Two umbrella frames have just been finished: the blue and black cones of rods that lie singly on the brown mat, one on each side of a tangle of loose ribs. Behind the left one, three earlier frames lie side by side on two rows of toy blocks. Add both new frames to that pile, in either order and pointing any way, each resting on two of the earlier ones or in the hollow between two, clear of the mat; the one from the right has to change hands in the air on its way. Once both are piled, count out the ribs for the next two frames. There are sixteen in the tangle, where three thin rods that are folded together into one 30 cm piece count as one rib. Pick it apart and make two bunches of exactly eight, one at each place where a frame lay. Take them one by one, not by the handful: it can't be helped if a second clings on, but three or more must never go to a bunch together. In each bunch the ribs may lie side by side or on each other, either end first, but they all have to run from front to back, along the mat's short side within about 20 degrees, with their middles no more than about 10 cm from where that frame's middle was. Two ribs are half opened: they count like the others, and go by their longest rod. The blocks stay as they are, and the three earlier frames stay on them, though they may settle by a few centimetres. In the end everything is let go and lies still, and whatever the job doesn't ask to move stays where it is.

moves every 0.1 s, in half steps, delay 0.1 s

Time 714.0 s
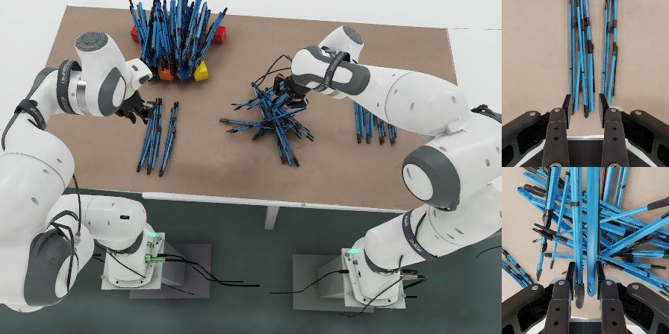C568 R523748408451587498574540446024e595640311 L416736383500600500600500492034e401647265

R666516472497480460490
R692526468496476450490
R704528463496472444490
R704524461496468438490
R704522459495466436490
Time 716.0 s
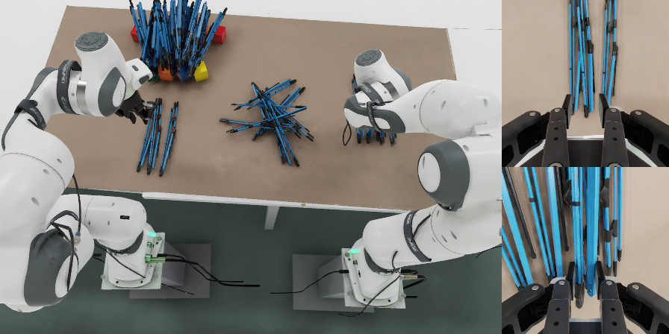C568 R614769396539592490591460488024e602639307 L416736383500600500600500492034e401647265

R520510503500496494490
R520508503500496494490
R520508503500496494490
R516508501
R508508499
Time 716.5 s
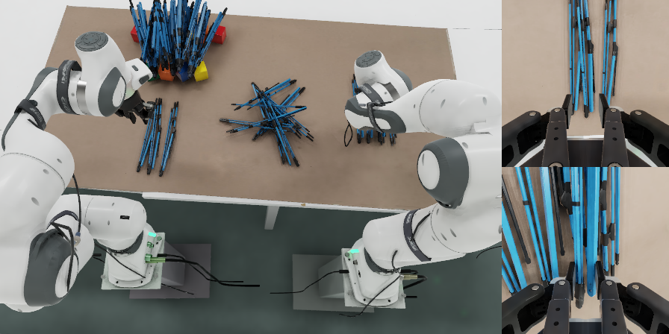C568 R616770396541591490590458489024e602639308 L416736383500600500600500492034e401647265

R502506498
R498502498
hold
hold
hold
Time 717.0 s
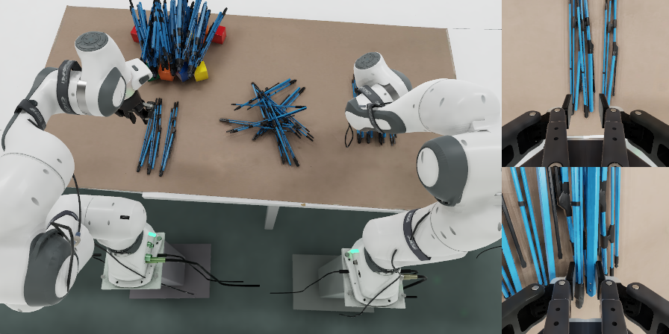C568 R617771396541590490590458489024e602639309 L416736383500600500600500492034e401647265

hold
hold
R500498500500500500514 L520502503500498500508
R500498500500500500511 L541504507502496500508
R500480500500500500511 L589508518506492498508
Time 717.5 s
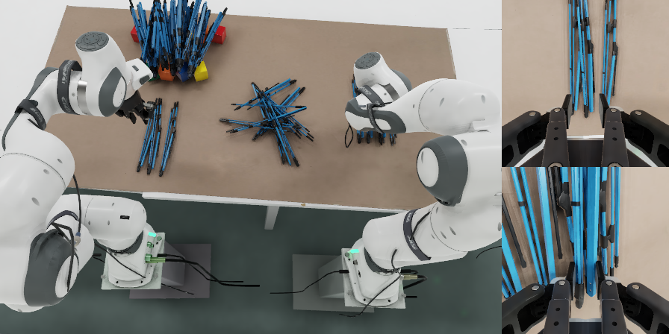C568 R617771396541590490590458489026e602639309 L416736383500600500600500493038e401647265

R500462500500500500506 L632514527509486491500
R494428506 L673518536513480487500
R487400509 L691522538515476483500
R458396533501498516500 L699524542517474481500
R429408551504496534500 L699524542519470481500
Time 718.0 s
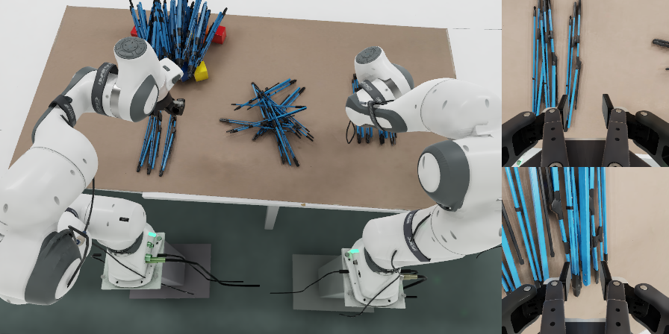C568 R617763398543590491589456488035e602639306 L440738387501600509600498503042e403645270

R401426573506492552500 L697524542519468479500
R386440590507490564500 L697522542518468477500
R388452592508490560500 L697522542516468477500
R400462589508490554500 L696522544516468477500
R419480572503492538500 L690520549515468481500
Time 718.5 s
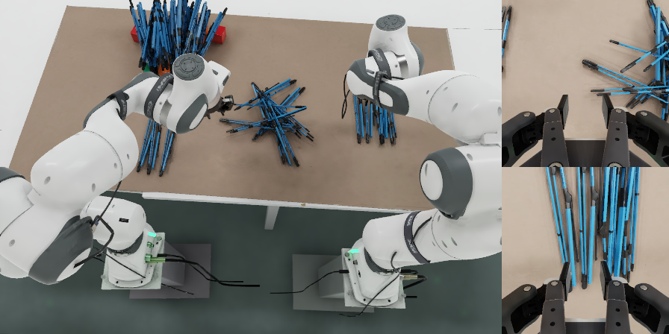C568 R601750411515599499598485490035e602638303 L477742393508597524597487521042e410641283

R434490559500494528500 L686520555515470483500
R451500542497496520500 L670518554511476483500
R464502529497496514500 L656514551507482483500
R473502518497496512500 L618524548501488484500
R477500512497496510500 L589534544497492484500
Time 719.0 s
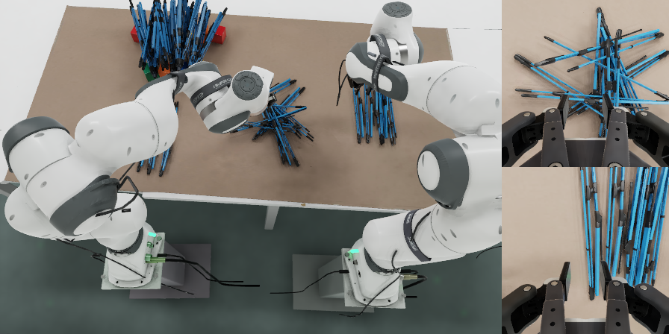C568 R594748419505600501599495491035e602639307 L508745399508592538592478533042e419640305

R477498510497496510500 L555546534493496488500
R476498508497496510500 L534554526489498493500
R482500507497498508500 L521552517492500495500
R488500505496498506500 L515548513494500496500
R494502502 L515542509
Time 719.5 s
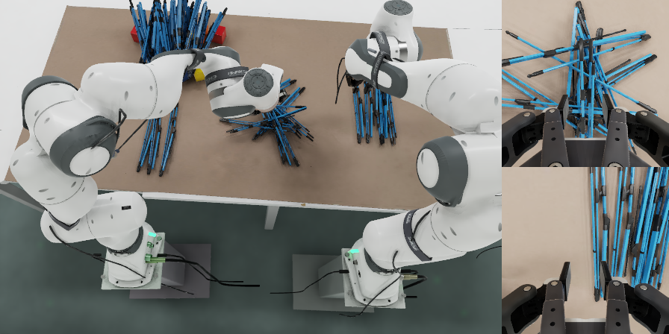C568 R592748420501600501600499493035e602639309 L516753406512592537590474536042e415643329

R498500500 L515540507
L515538507
L515538509
R502498496 L512528505
L512520503
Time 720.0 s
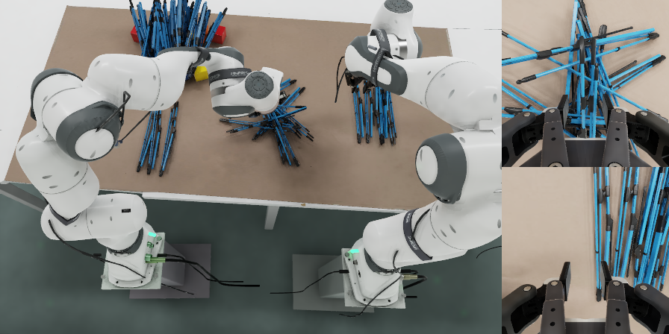C568 R591748421500600499600500493035e602640310 L517759408512592537590474536042e415646337

L512512499
L510506499
L508504497
L508504497
L506504498
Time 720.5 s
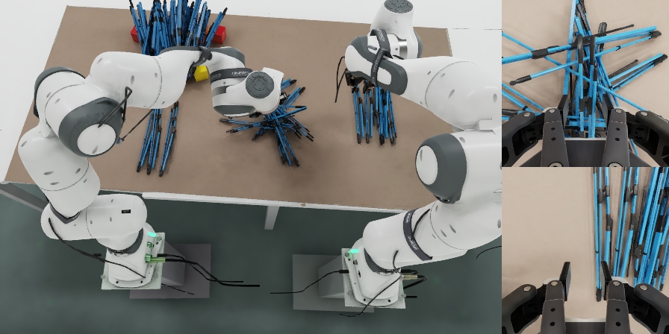C568 R591748421500600499600500493035e602640310 L518760409513592536589474536042e416647339

L504504500
hold
hold
hold
hold
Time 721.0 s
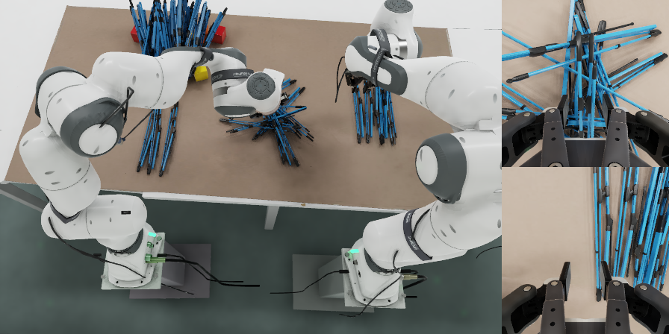C568 R591748421500600499600500493035e602640310 L518761408513592536589474536042e416647339

hold
hold
hold
hold
hold
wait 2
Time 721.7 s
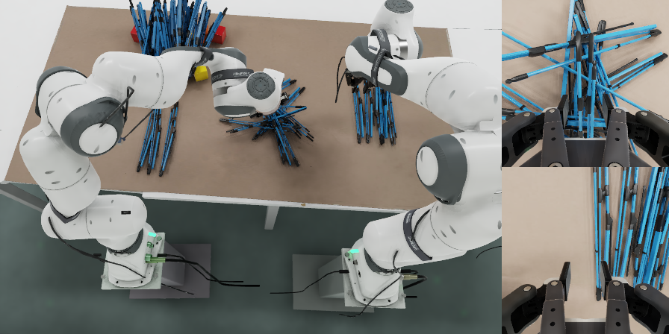C568 R592748420500600500600500493035e602640310 L518761408513592536589474536042e416647339

hold
hold
hold
L500500500500500502460
L500498500500500502460
L500500500500500500460
